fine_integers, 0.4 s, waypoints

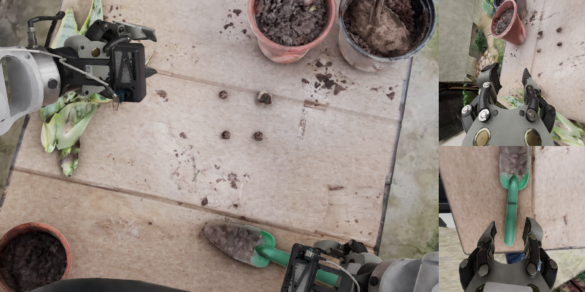R 249 -147 27, 2 50 -86, 100 -4 0, 58. L 475 169 158, 57 -64 -51, -78 -22 -59, 45. Camera 202 -6 1024, 19 5 -98, 25 -97 0
24905,-14656,2684,-19621,-18929,-5313,5812,47507,16858,15787,18777,-19352,15241,4462

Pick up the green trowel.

24905,-14656,1684,-19635,-18965,-5277,5810,47530,16808,15850,18765,-19347,15268,4503
